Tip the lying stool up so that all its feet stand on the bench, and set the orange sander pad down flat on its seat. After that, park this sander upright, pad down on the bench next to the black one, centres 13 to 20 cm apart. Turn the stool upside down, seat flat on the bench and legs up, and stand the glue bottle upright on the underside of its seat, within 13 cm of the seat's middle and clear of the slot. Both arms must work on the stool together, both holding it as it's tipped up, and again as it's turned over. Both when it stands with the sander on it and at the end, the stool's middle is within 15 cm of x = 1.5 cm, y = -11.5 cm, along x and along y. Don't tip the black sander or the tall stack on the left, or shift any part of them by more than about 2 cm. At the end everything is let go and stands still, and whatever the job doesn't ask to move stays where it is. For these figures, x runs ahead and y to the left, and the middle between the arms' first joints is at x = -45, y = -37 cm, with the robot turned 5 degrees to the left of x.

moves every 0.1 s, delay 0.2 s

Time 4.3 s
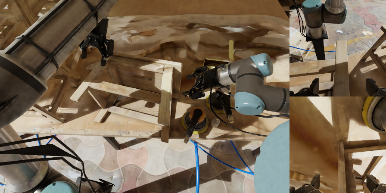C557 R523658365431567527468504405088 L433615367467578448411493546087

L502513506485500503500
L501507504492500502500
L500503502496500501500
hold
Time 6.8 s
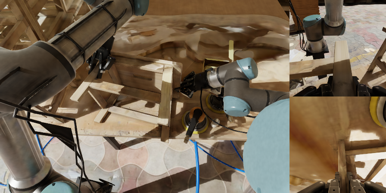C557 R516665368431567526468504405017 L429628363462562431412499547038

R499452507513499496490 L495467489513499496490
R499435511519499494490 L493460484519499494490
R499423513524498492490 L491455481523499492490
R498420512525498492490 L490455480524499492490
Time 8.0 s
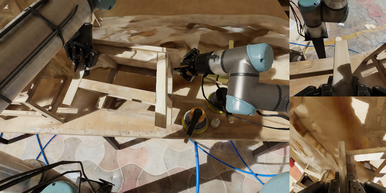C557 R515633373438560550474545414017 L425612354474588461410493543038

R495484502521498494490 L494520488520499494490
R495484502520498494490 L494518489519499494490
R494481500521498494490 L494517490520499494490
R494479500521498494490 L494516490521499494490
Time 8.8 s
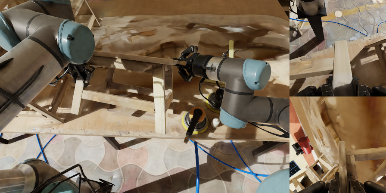C557 R513625374442547567481572433017 L422621349484598491408488538038

R493484496521498495490 L496520495521499495490
R493487495520498495490 L496522496520499495490
R493489495520498495490 L497522496519499495490
R494491495517498496490 L497520497517499496490
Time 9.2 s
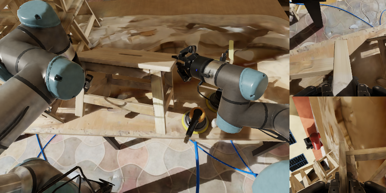C557 R511621374443537573486583446017 L421625347488599508407486535038

R494492494517499496490 L497521498516499496490
R494494494516499496490 L498521499516499496490
R494495494516499496490 L498522499516499496490
R494496494515499496490 L498522500515499496490
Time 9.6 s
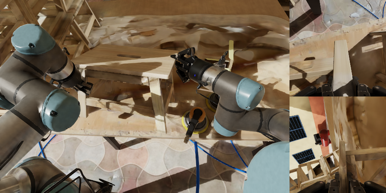C557 R510619373443528577489591459017 L420631346492597523407485532038

R495498494515499496490 L498522500515499496490
R495499493515499496490 L499522501514499496490
R495500493514499496490 L499523501514499496490
R495501493514499496490 L499523501514499496490
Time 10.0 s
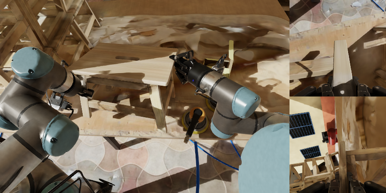C557 R509619371444520580492595471017 L420636346495594534406484529038

R495501493513499497490 L499522502513499497490
R495502493513499497490 L499522502513499497490
R495503493513499497490 L499522502513499497490
R495504492513499497490 L499522502513499497490
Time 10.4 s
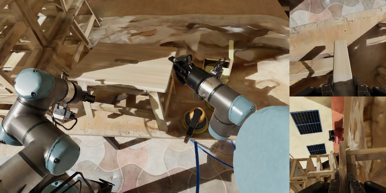C557 R508619370444513582496598481017 L420642346497589545405483527038

R495505492513499497490 L499523502513499497490
R495505491513499497490 L499523502513499497490
R496509493510499497490 L499523502510499497490
R497513494508499498490 L499523501507499498490
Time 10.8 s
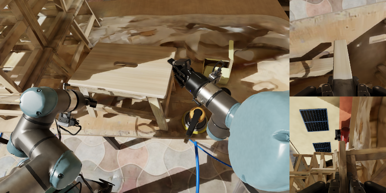C557 R507620368443506582498600491017 L419648347499584554405483525038

R497516495505499499490 L499523501505500498490
R498514497504500499490 L500518501503500499490
R499510498 L500512501
R499506499 L500507500
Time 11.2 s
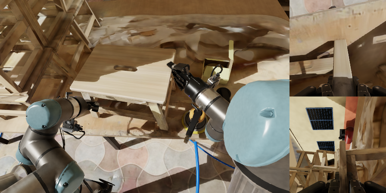C557 R506623367443501582500600498017 L419653347500581559404483523038

R499503499501500500540 L500504500501500500527
R499501499500500500540 L500502500501500500527
R499500499500500500540 L500501500501500500527
R499499499500500500540 L500501500500500500527
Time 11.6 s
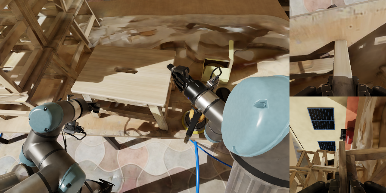C557 R506625367443500582500600500017 L419655347500580560404483523038

R502497495500500500540 L501497497500500500526
R505495491500500500540 L500495495500500500510
R508493488500500500533 L500492493
R509493486501500500531 L501490493
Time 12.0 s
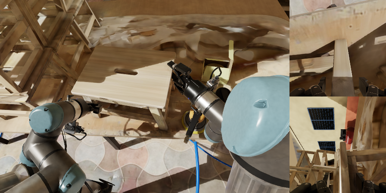C557 R506625366443500582500600500055 L419655347500580560404483523065

R509492485501499500525 L501490493
R509493486501499500512 L501491493
R506494489 L500493495
R507494489495503496500 L500492495
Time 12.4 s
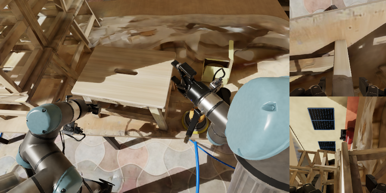C557 R508624364443500582500600500086 L419653346500580560404483523065

R507493489490506493500 L500492494
R508493489485508489500 L500491494
R508493488482509486500 L500491494
R507494488480508484500 L500491494
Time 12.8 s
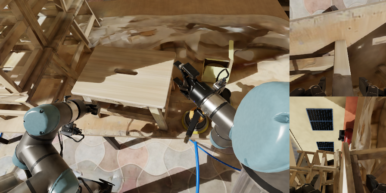C557 R510622361445504583502600496087 L419652344500580560404483523065

R507495487479507483500 L501491494
R507495487479506482500 L501491494
R507495486479504482500 L501491494
R505496488484503486500 L500493495
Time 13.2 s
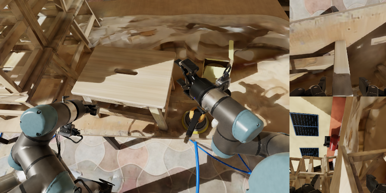C557 R512620359453524585513597480087 L419650343500580560404483523065

R503496491489501490500 L500495496
R501498494494500494500 L500497498
R500498497497500497500
R500499498
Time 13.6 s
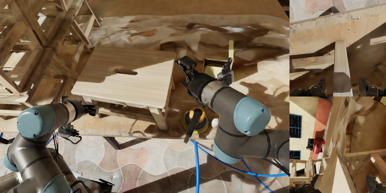C557 R514620356459542581524591465087 L419648342500580560404483523065

hold
hold
hold
hold
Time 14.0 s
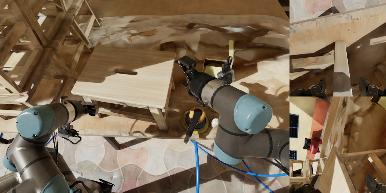C557 R514620356460544580525590464087 L419648341500580560404483523065

R502497498497500497500
R504496495494500494500
R508493492488499489500
R511491489482499484500
R514489486478497481500
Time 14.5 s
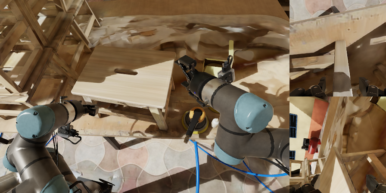C557 R515619355461547579527588462087 L419648341500580560404483523065

R515488483476496479500
R512490485481496484500
R508492489487497489500
R505495493493498494500
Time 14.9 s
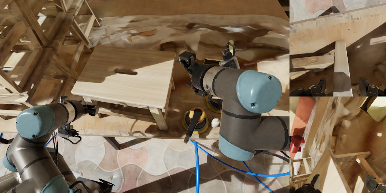C557 R518617353468564570540576448087 L419648341500580560404483523065

R502497496496499497500
R501498498
hold
hold
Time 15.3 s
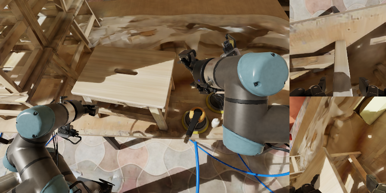C557 R519616351471572563546568443087 L419648341500580560404483523065

R502507500498500498500
R508528500492497493500
R516557496483494485500
R525586489472488478500
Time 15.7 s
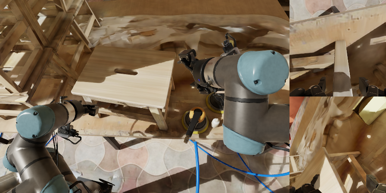C557 R519616350472573562547567442087 L419648341500580560404483523065

R532607477464482472500
R537616465457477470500
R538611455456473471500
R535595452458473475500
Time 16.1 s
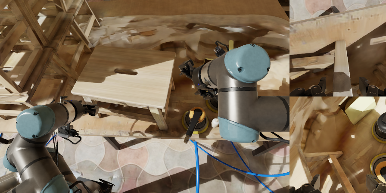C557 R525634348481588544561546436087 L419648341500580560404483523065

R528570458466477481500
R519545470477484488500
R511526482486490493500
R506513490493495497500
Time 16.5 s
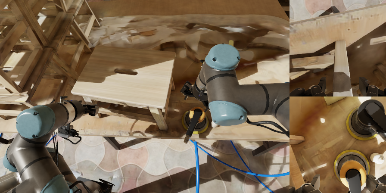C557 R533658338496599509580509441087 L419648341500580560404483523065

R503507496497498498500
R501504498
R501502499
hold
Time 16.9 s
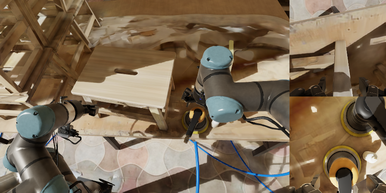C557 R535662334500600501584500446087 L419648341500580560404483523065

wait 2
R500507499
R500513498
R501519498
R501521498
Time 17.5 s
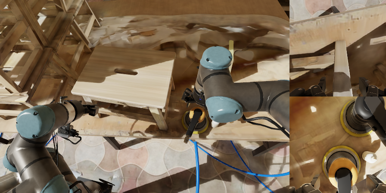C557 R535663334500600500584500446087 L419648341500580560404483523065

R501523498
R501524498
R501525499
R501524499
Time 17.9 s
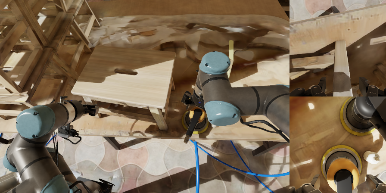C557 R535667334500600500584500446087 L419648341500580560404483523065

R501518500499500500460
R501512500499500500460
R501507500500500500460
R501504500
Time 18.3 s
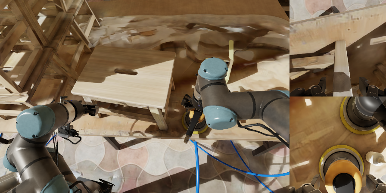C557 R535672333500600500584500446087 L419648341500580560404483523065

R501502500500500500460
R501502500500500500460
R501502499500500500460
R501502499500500500460
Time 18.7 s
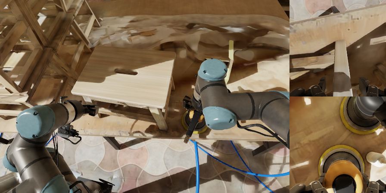C557 R535673334500600500584500446067 L419648341500580560404483523065

hold
hold
hold
hold
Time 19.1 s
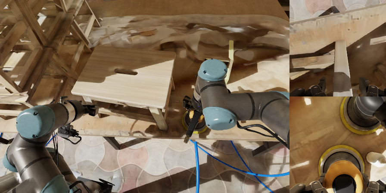C557 R535673334500600501584500446067 L419648341500580560404483523065

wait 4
R498493500
R495484500
R493464501
R491445503
R492429503
R493419503500499500490
R495411502
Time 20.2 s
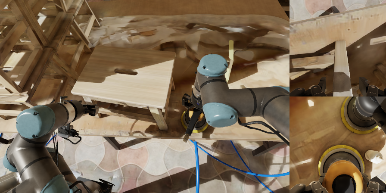C557 R534667333500600500584499446067 L419648341500580560404483523065

R497407501500498500490
R498427501
R497426501501498500490
R495424502501497501490
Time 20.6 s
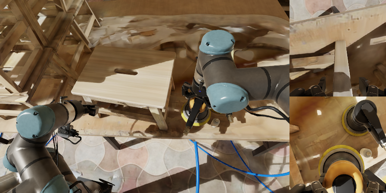C557 R533647334500600499585499447067 L419648341500580560404483523065

R489417506
R484411509501497501490
R485431508
R477436511
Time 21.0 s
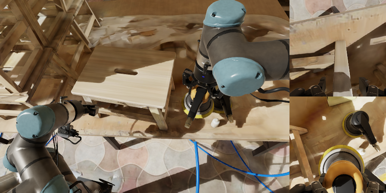C557 R531629335500600500586500448067 L419648341500580560404483523065

R470442515500498500490
R457444522
R446444528500498500490
R440447531
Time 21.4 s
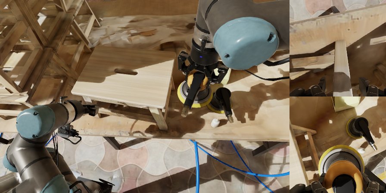C557 R526613337500600500587500450067 L419648341500580560404483523065

R437450532500497500490
R446463528
R456476522
R465487518
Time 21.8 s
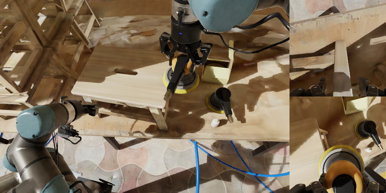C557 R513600344500600500588500452067 L419648341500580560404483523065

R471494515
R477497512
R479501511
R480504511
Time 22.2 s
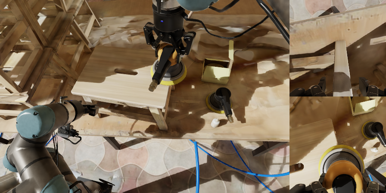C557 R503595349500600500588500453067 L419648341500580560404483523065

R480507511
R480508511
R480509511
R480509512501499500490
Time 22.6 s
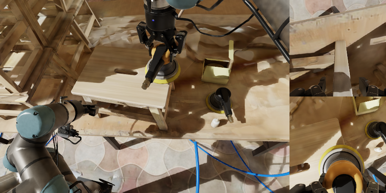C557 R499596351500600499588500453067 L419648341500580560404483523065

R479510512
R481509511
R481511511
R482512510
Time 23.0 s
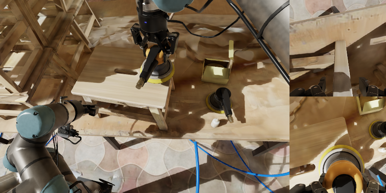C557 R494599354500600500589500453067 L419648341500580560404483523065

R483514510
R483515510
R483515510
R483515510
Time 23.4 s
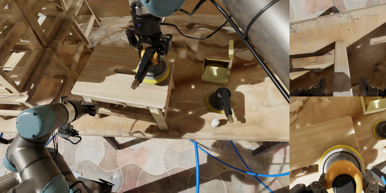C557 R490602356500600500589500454067 L419648341500580560404483523065

R485514509
R487515507
R490516506
R493515505
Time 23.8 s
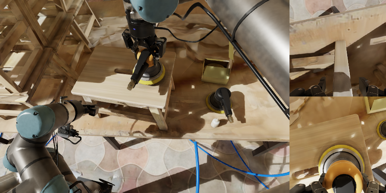C557 R486606358500600500589500454067 L419648341500580560404483523065

R495512503
R497508502
R498505501500500500520
R499503501500500500521
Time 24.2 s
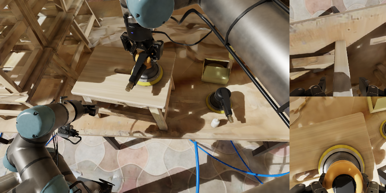C557 R484609359500600500589500454067 L419648341500580560404483523065

R499501501500500500521
R500501501500500500521
R500501501500500500518
hold
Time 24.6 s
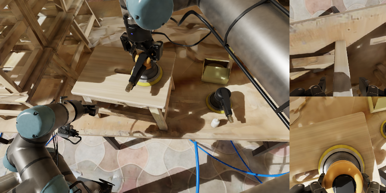C557 R484610359500600500589500454077 L419648341500580560404483523065

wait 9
R500494500
R500487500
R500473500
R500462499
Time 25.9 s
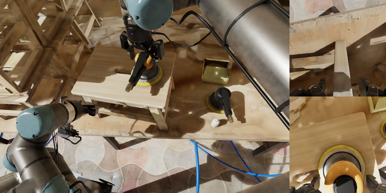C557 R484610359500600500589500454087 L419648341500580560404483523065

R500467499
R500475499
R500485499
R500492500
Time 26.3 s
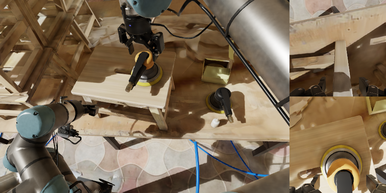C557 R484603360500600500589500454087 L419648341500580560404483523065

R500496500
hold
hold
hold
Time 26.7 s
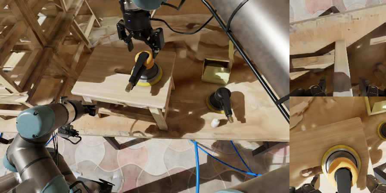C557 R484600360500600500589500454087 L419648341500580560404483523065

hold
R500506499
R500512499
R500518499
R500521499
R501522499
R501523499
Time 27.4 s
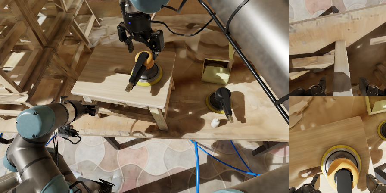C557 R484602360500600500589500454087 L419648341500580560404483523065

R501524499
R501518499
R500512499500500500460
R500506499500500500460
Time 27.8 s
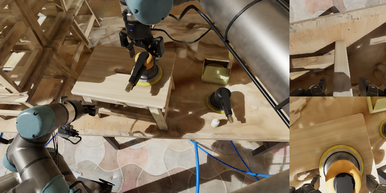C557 R484608359500600500589500454087 L419648341500580560404483523065

R500503499500500500460
hold
R500500499500500500460
R500500499500500500460
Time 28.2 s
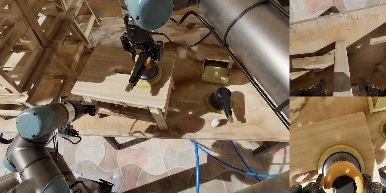C557 R484610359500600500589499454071 L419648341500580560404483523065

R500500499500500500460
R500500499500500500460
hold
hold
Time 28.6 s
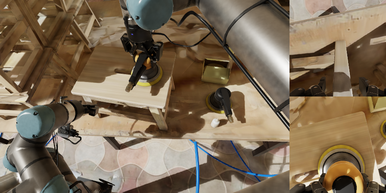C557 R484610359500600500589499454067 L419648341500580560404483523065

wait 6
R505492499
R510485498
R527471495
R541458494
R556448491
R566443489
R553455490
